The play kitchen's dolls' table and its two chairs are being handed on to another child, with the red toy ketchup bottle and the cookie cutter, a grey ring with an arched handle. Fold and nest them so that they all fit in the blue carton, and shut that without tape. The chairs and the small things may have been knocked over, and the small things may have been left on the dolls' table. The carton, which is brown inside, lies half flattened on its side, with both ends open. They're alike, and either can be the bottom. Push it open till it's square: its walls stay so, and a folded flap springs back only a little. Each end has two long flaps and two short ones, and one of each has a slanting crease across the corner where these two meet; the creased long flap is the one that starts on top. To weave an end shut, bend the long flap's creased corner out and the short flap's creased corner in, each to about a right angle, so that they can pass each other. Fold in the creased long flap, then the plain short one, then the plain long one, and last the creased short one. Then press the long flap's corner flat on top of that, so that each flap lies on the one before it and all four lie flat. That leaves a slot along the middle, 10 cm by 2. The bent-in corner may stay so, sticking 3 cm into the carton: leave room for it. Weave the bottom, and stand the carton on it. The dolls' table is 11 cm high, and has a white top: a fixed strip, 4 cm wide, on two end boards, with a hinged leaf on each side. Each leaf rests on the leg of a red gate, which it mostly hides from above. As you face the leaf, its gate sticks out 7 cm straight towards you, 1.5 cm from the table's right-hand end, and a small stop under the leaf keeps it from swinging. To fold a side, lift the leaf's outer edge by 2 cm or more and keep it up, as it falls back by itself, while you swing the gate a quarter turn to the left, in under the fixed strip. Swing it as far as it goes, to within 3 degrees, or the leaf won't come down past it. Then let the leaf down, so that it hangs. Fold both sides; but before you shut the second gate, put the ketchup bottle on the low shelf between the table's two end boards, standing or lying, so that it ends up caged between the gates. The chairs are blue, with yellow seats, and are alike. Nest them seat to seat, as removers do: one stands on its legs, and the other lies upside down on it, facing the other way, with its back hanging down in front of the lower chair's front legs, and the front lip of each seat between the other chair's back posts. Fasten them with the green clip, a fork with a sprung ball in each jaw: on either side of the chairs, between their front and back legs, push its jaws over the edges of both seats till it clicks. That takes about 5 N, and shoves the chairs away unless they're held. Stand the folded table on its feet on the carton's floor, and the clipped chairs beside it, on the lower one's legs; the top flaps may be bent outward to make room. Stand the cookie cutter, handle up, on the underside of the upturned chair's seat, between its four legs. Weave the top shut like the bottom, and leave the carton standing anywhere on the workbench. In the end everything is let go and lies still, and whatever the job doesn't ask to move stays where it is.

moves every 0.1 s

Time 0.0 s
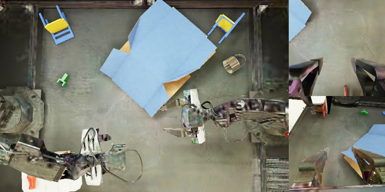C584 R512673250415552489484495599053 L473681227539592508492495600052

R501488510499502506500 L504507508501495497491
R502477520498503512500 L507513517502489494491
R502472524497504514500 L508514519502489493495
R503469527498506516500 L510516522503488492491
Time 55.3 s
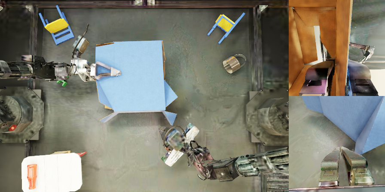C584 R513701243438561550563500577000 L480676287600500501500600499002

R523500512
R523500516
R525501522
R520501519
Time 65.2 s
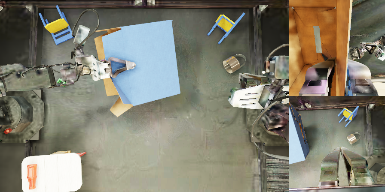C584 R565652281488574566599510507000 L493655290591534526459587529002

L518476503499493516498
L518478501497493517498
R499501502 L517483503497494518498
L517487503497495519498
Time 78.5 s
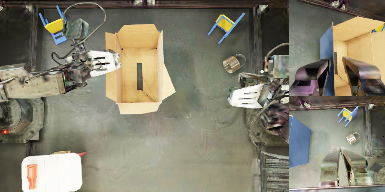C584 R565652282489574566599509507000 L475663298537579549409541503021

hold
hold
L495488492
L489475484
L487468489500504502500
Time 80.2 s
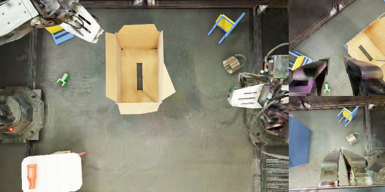C584 R565652282489574566599509507000 L464645317524592532424497565025

L493486526501516510500
L492490524501516510500
L491492523501516509500
L490495521501516509500
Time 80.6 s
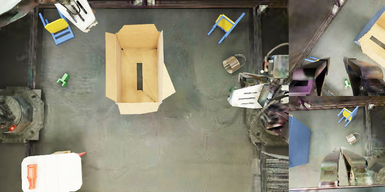C584 R565652282489574566599509507000 L460644325516595528443485581025

L490496519502516509500
L489500518502516510500
L488503517502516510500
L487506515502516510500
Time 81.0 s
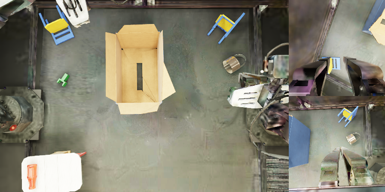C584 R565652282489574566599509507000 L456647330507596527467477591025

L486508514502516510500
L484513512502516510500
L482519510501516510500
L482522509501516511500
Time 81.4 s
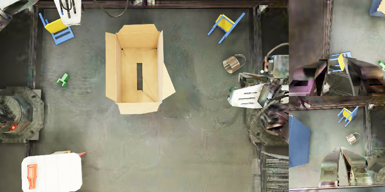C584 R565652282489574566599509507000 L451653334499596528493472596025

L482522509502516511500
L482522509502517511500
L482522509502517511500
L481522509502516511500
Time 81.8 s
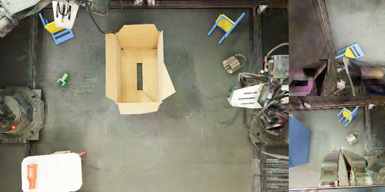C584 R565652282489574566599509507000 L445662337491595531521471594025

L482522508502516510500
L482521508502516510500
L482521509502516510500
L481521509502516511500
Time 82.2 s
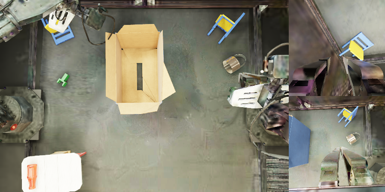C584 R565652282489574566599509507000 L439670339484592536546475585025

L481521509502516511500
L481522508501516511500
L481523508501516511500
L481523509502517511500
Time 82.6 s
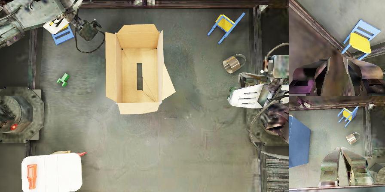C584 R565652282489574566599509507000 L433679342479589542568483571025

L481523509502517511500
L482522508502515511500
L484519507502513509500
L486515505501510507500
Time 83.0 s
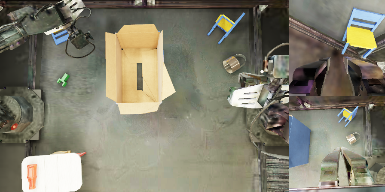C584 R565652282489574566599509507000 L429686344477585548583492555025

L490509503500505504500
L491507503500504503500
L492507502501504503500
L492508503501504503500
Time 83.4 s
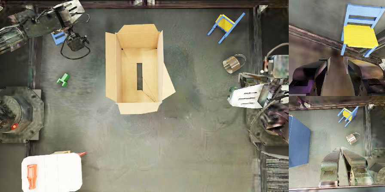C584 R565652282489574566599509507000 L427689345476583551588496548025

L492508502500504503500
L492507502500503503500
L491507502500503503500
L492506502500503502500
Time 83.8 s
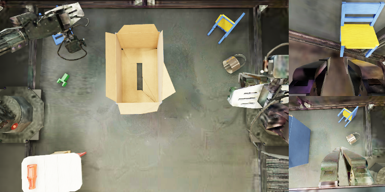C584 R565652282489574566599509507000 L425691346476582553591500542025

L493504501
L495502501
L496501500
L496500500
L496500500
L496500500
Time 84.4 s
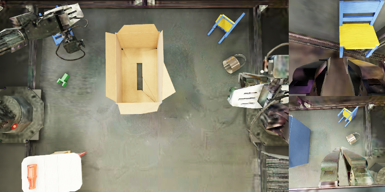C584 R565652282489574566599509507000 L424692346476581553592500540025

L496500500
hold
hold
hold
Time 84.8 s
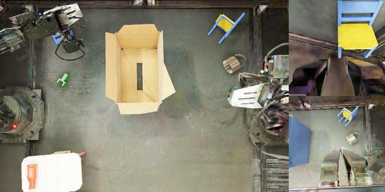C584 R565652282489574566599509507000 L423692346476582552591501541025

hold
L498505505
L496511509
L495515511
L496513509
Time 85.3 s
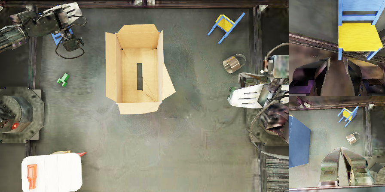C584 R565652282489574566599509507000 L422695349476582553591500541025

L497511507
L499509506
L498509506
L498508506
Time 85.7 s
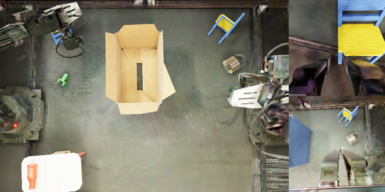C584 R565652282489574566599509507000 L421698350476582552591500541025

L499508506
L499508506
L499506504
L500503503
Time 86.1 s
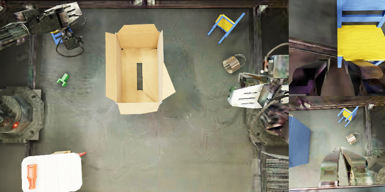C584 R565652282489574566599509507000 L421701351476582552591500541025

L501501502
L501500502
L501500502
hold
hold
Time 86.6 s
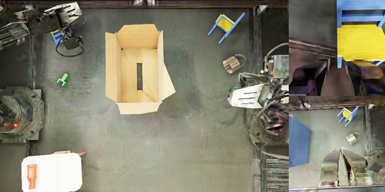C584 R565652282489574566599509507000 L420701352476582552591501541025

L501500501500500500475
L502500500500500500475
L502499500501500500488
L502499500501500500495
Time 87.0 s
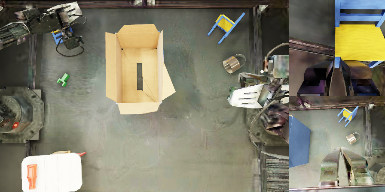C584 R565652282489574566599509507000 L420701352476582552591500542005

L502499500500500500495
L501499500500500500495
hold
hold
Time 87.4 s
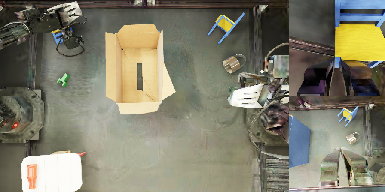C584 R565652282489574566599509507000 L420701352476582552591500542005

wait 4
L500483496500499499495
L500467491501497497495
L501464479502493492495
L502471469503490489495
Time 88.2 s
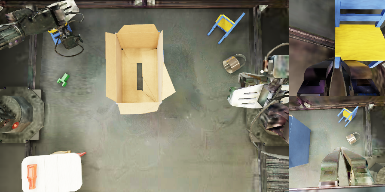C584 R565652282489574566599509507000 L421692348477582552588495547005

L500483468502491490495
L499487465502490490495
L497487462502488489495
L497489466501490490495
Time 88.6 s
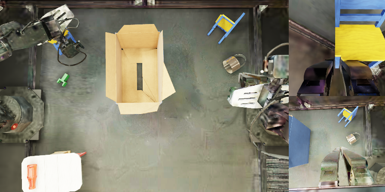C584 R565652282489574566599509507000 L422686336482583552580482557005

L497489465501490490495
L497489462501489489495
L498490466501491491495
L498491465501490491495
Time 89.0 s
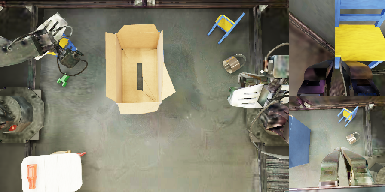C584 R565652282489574566599509507000 L422681325486584553569470566005

L497490463502489490495
L497491467501490491495
L498491466501490490495
L497491464501489490495
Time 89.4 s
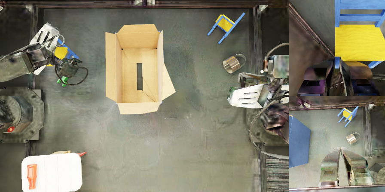C584 R565652282489574566599509507000 L422675313491584553554459573005

L497492467501491491495
L497492466501491491495
L497491465502489490496
L498492468501490492495
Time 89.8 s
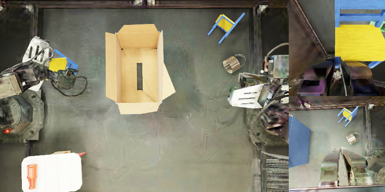C584 R565652282489574566599509507000 L423670301496584555538451578005

L498492467501491492495
L497491466502489491495
L498492469502491492495
L498491469502491492496
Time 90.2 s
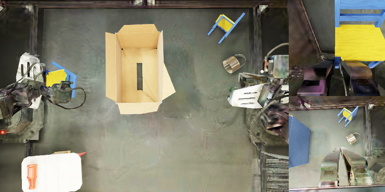C584 R565652282489574566599509507000 L423667289499583556522446581005

L498489468502489491495
L500489471502491492496
L504489468502490491495
L505489466503488489495
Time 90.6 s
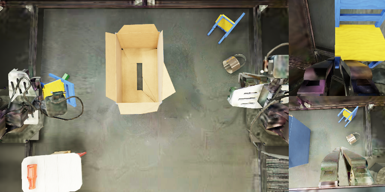C584 R565652282489574566599509507000 L423663278502582557503443582005

L505492472503491491495
L510496472503491491496
L514498469503487489496
L512499476503491492496
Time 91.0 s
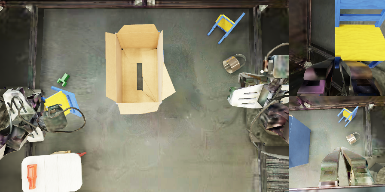C584 R565652282489574566599509507000 L426661267505580560484442580005

L515504476503491492496
L519509475504488489496
L517508479503491492496
L521511480503493491496
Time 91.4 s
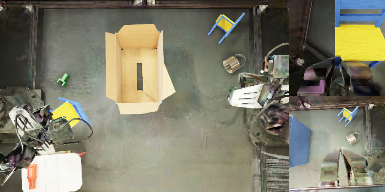C584 R565652282489574566599509507000 L431664259506578563468442575005

L525515480503489489495
L524514481503491490496
L525515480503491490496
L527516479504490489496
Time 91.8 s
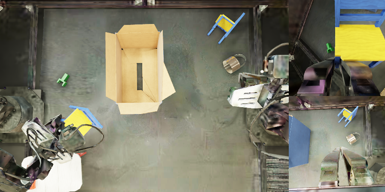C584 R565652282489574566599509507000 L439669251508575565451446568005

L525515481503491490495
L525515480503491490495
L527517479503489489496
L524515481503491490496
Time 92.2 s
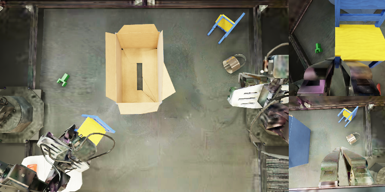C584 R565652282489574566599509507000 L447675244508573568436451560005

L525515481503491490496
L527517479503490488496
L524515482503491490496
L525515481503491490496
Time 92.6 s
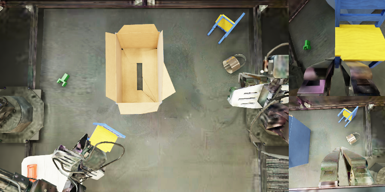C584 R565652282489574566599509507000 L455681237508570571424458550005

L527516480504489488496
L523514482504490489496
L523514481503490489496
L525515479503489489496
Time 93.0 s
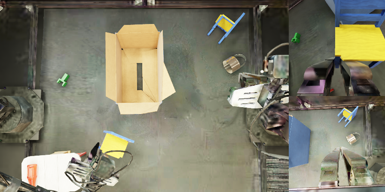C584 R565652282489574566599509507000 L464687230508566574413468538005

L523513483503491490496
L524514482503491490496
L526515479503489488496
L522513482503490489496
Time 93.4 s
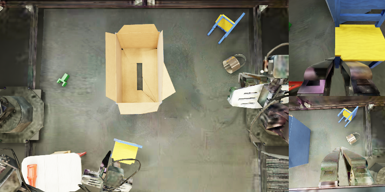C584 R565652282489574566599509507000 L472693222506564577406478525005

L523512482503490489496
L524511482503490489496
L522511483503490490496
L514505489502494494496
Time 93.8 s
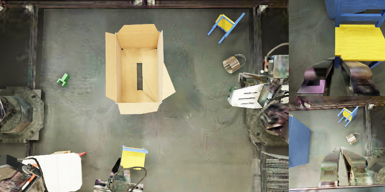C584 R565652282489574566599509507000 L480699216504561579402488514005

L511503492502495494496
L512502492502495494496
L512502492502495494496
L510501493501496495496
